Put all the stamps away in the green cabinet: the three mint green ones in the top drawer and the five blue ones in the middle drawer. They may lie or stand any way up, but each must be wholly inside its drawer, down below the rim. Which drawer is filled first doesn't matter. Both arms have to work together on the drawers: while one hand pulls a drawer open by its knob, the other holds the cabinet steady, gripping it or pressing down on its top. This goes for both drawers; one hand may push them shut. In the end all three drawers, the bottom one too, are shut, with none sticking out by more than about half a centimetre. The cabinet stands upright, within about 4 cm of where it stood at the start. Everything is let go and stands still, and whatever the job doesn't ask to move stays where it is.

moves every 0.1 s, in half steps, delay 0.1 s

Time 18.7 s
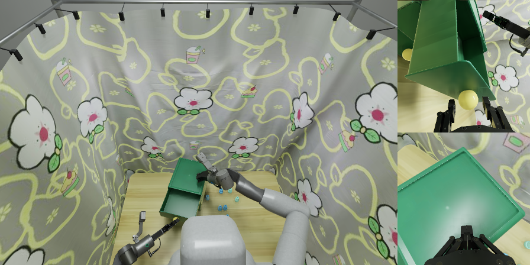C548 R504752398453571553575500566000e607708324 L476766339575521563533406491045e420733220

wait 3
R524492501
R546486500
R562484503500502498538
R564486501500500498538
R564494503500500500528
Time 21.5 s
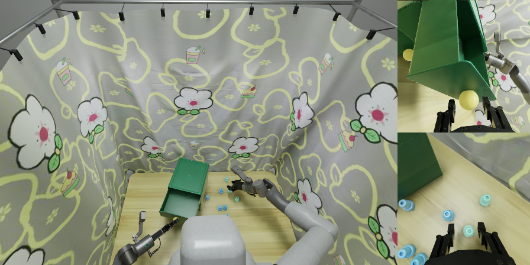C548 R556792403454574549573500568037e624709307 L476766339575521563533406491045e420733220

R504522500
R502522500
R504524498
R502520498
R502518498
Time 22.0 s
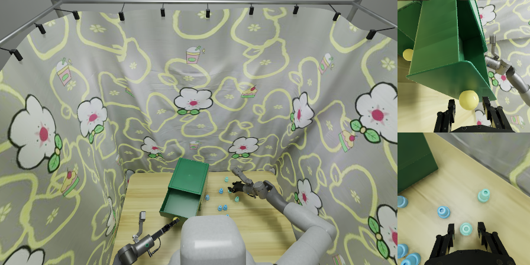C548 R557796403454574549573500568037e623710308 L476766339575521563533406491045e420733220

R502518498
R502518498
R500516498
R500510498
R500506498
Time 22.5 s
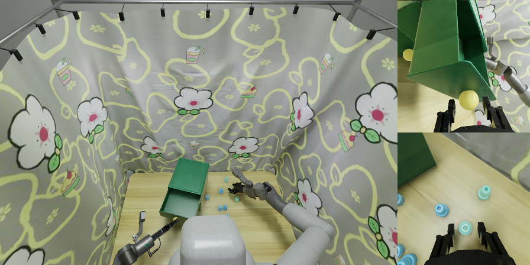C548 R558799403454574549573500568037e622712308 L476766339575521563533406491045e420733220

R498504500
R498502500
hold
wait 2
R498520498
R496538500
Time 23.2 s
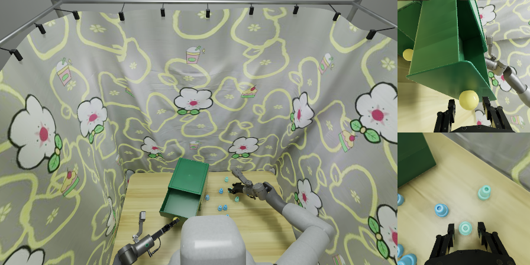C548 R557802404454574549573500568037e621713309 L476766339575521563533406491045e420733220

R496542496
R498536498
R500520498500498498462
R500508498498498498462
R498502500500500500476
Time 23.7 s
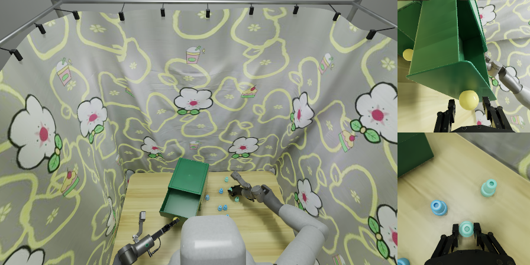C548 R557807403454575548573500569018e619715310 L476766339575521563533406491045e420733220

R500500502500500500483
R498500500500500500483
R500500500500500500483
R498470498
R496438496
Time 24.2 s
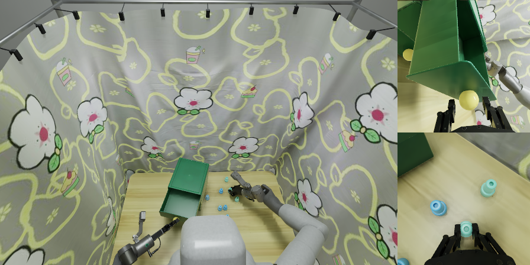C548 R557806402454575548572500569018e620714309 L476766339575521563533406491045e420733220

R486406499
R476392493
R482430497
R494474502
hold
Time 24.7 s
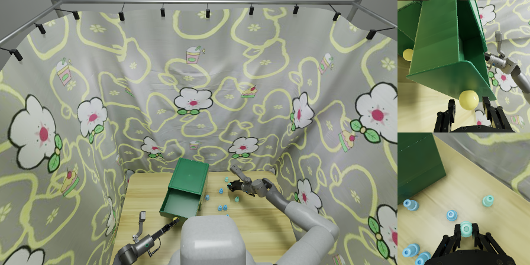C548 R554788402454574548572500569018e626707306 L476766339575521563533406491045e420733220

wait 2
R485484481
R468466463
R448444448500496502490
R439434441500494502490
R435428437502492502490
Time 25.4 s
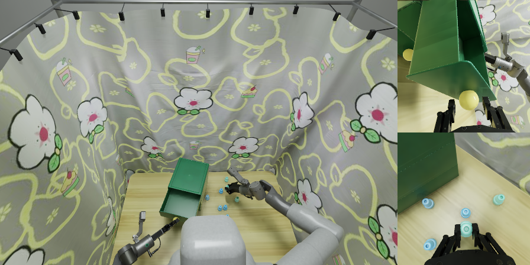C548 R545779391454575547572500569018e628705304 L476766339575521563533406491045e420733220

R435428437502492500490
R435430437502494500490
R433428437502494502490
R435430437500492502490
R435430441502492502490
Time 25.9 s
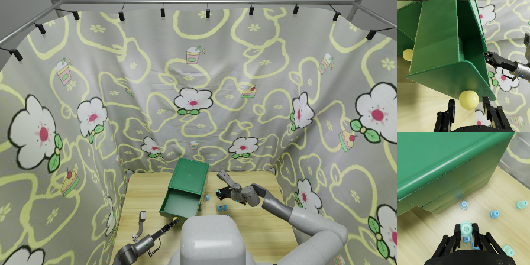C548 R529763375452575545568501573018e629703303 L476766339575521563533406491045e420733220

R438440451504494502490
R444450458502494500490
R448458464500494500490
R447460470502494502490
R443468477502494502490
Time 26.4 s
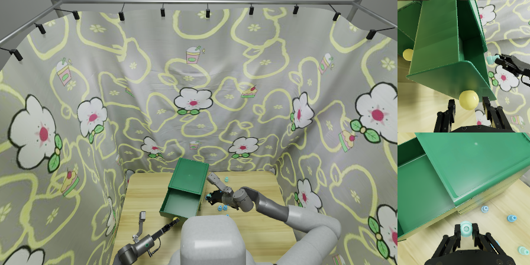C548 R516751364450575543566500576018e624703310 L476766339575521563533406491045e420733220

R437472481502494500490
R433480487502494500490
R430488495500494502490
R432500501
R432504505500496500490
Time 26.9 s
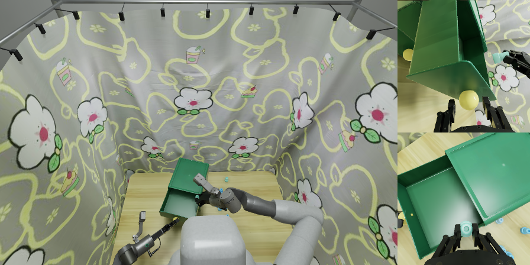C548 R497747361448575541562500578018e611706321 L476766339575521563533406491045e420733220

R432510503e442500541
R432512507500496500490e444500537
R434516509
R436518509500496500490
R438524507
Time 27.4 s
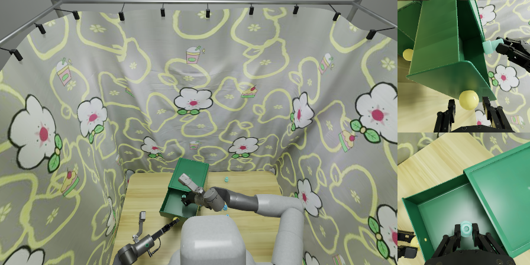C548 R482751363447575540559500580018e598708329 L476766339575521563533406491045e420733220

R440530509500496502490
R464522504
R476526503
R474530505
R474534499
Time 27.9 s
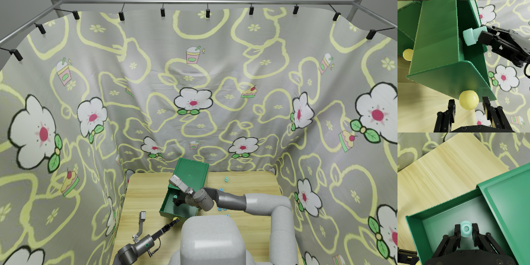C548 R472758365445574539558500582018e589711331 L476766339575521563533406491045e420733220

R484520501498498500490
R492518500
R498520502
R498522498
R498518498
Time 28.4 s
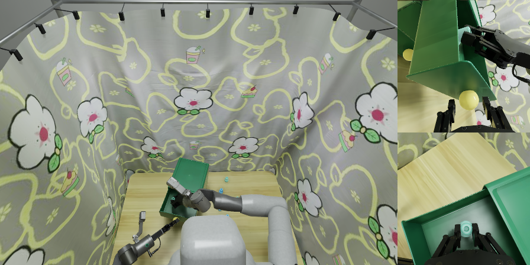C548 R470762365445574538557500582018e587713331 L476766339575521563533406491045e420733220

R498516500
R498514500
R498514498
R498512498
R498508500500500500514
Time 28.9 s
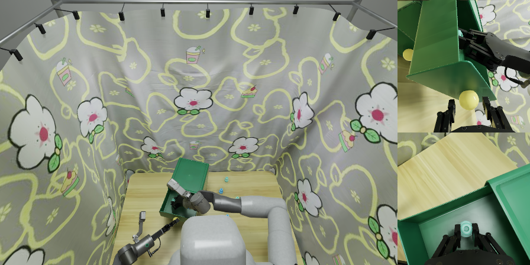C548 R470766365445575538557500582018e587714331 L476766339575521563533406491045e420733220

R498504500500500500513
R498502500500500500510
hold
hold
hold
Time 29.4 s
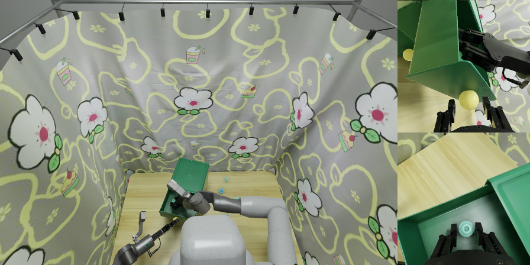C548 R470766365446575538557500582029e588713331 L476766339575521563533406491045e420733220

R498474500
R500446498
R520432501502498502509
R544436500502498502509
R560452503502500500505
R560462503
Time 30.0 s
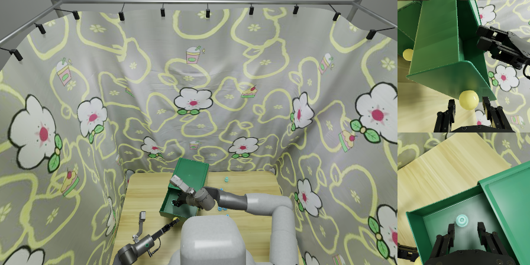C548 R478754364445575537556500583037e594709330 L476766339575521563533406491045e420733220

R564472503
R566476505500498500500
R568484507
R571488511
R571494511
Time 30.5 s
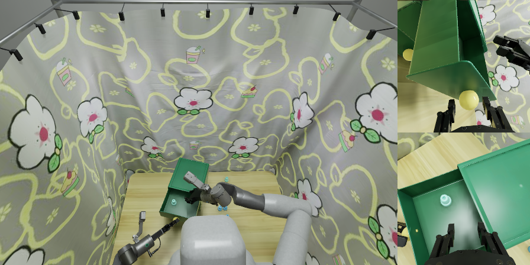C548 R496749365444575536555501583037e611703322 L476766339575521563533406491045e420733220

R571498511e560470459
R571506513502498500500e556470457
R569512515
R567522515
R563528515
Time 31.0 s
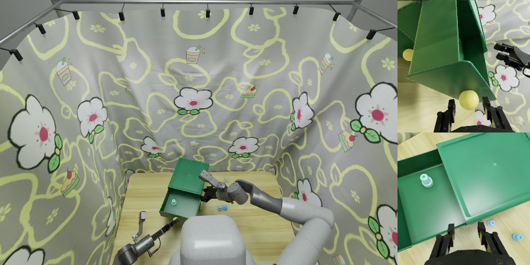C548 R512751368444574537554499584037e623699313 L476766339575521563533406491045e420733220

R563534515
R563536517
R559540519498500500500
R559542519
R559542519
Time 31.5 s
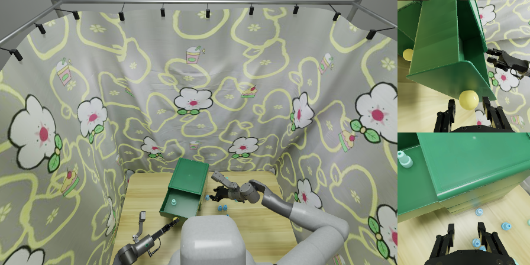C548 R528761373443574536553500585037e630697304 L476766339575521563533406491045e420733220

R557544519
R555544520498500498500
R557544519
R555544522
R555546520500500500500
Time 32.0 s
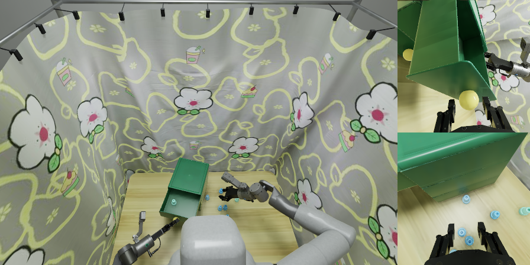C548 R540771378443574535552500585037e632697300 L476766339575521563533406491045e420733220

R555546520
R557546519
R555546520
R553546520
R551548520498500500500
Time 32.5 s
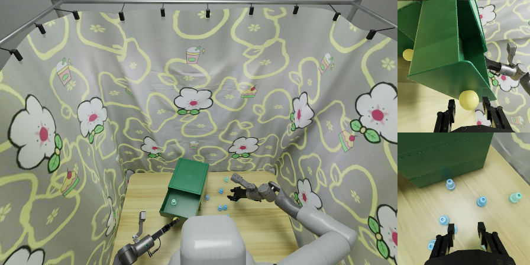C548 R555783383443574535552500586037e632699299 L476766339575521563533406491045e420733220

R549550518
R531532511
R524528507
R522530509502498500500
R528536509
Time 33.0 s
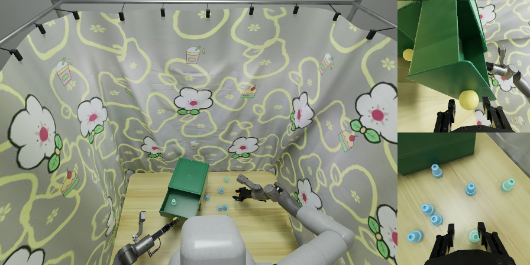C548 R562791386443574535551500586037e631701300 L476766339575521563533406491045e420733220

R516520503
R508518504
R506520504
R506522500
R504518500
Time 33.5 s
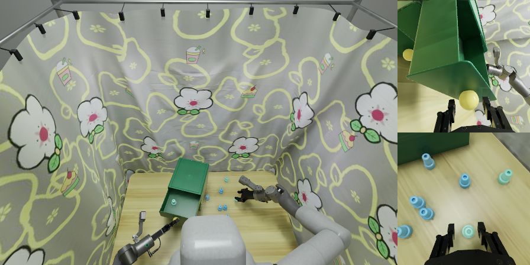C548 R565796387443574535551500586037e630703302 L476766339575521563533406491045e420733220

R504516500
R504514500
R504514502
R502514502
R502510500
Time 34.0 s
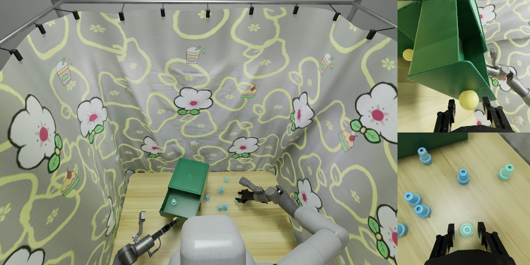C548 R566800388443574535551500586037e629705303 L476766339575521563533406491045e420733220

R500504498
hold
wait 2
R500516500
R500534502
R502540500
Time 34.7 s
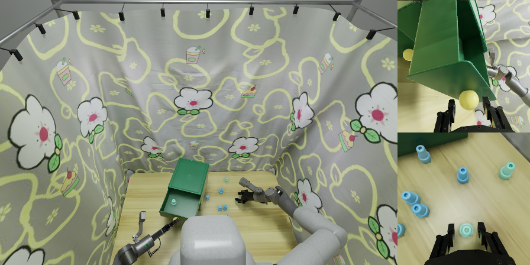C548 R566803388442574535551500586037e628706304 L476766339575521563533406491045e420733220

R502534500
R502518500498498500462
R502506500498498500462
R502500502500500500477
R500498502502500500483
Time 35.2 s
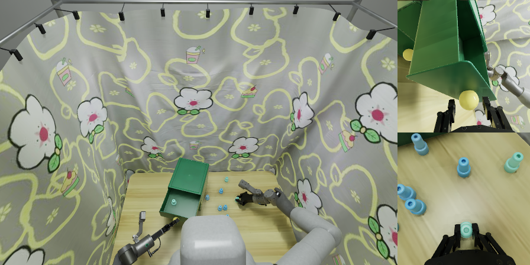C548 R566808387442575533550501586018e626709305 L476766339575521563533406491045e420733220

R500498502502500500483
R500498500500500500483
R500468500
R498438500
R486406503
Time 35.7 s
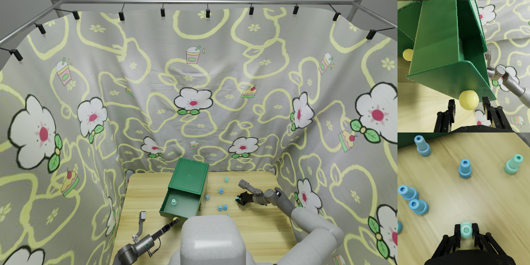C548 R566802387443575533550501586018e627706304 L476766339575521563533406491045e420733220

R474392497
R480428501
R494474504
hold
hold
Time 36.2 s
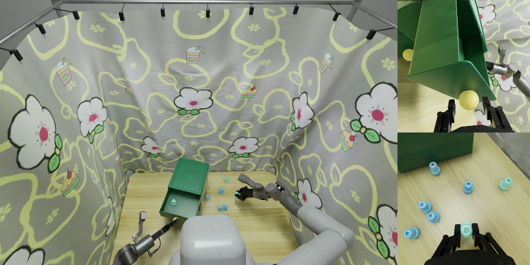C548 R562789387442574533550500586018e631700300 L476766339575521563533406491045e420733220

R479480489
R457460478500502498490
R430436467
R418426462500500500490
R414422458500500498490
R414422458
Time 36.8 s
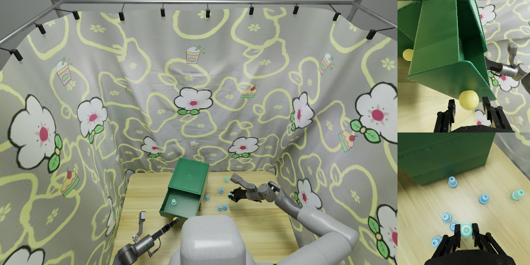C548 R547775378445576534553500585018e633697299 L476766339575521563533406491045e420733220

R414422458500500500490
R414424458500500498490
R412426460500498498490
R414430462
R427442469502500500490
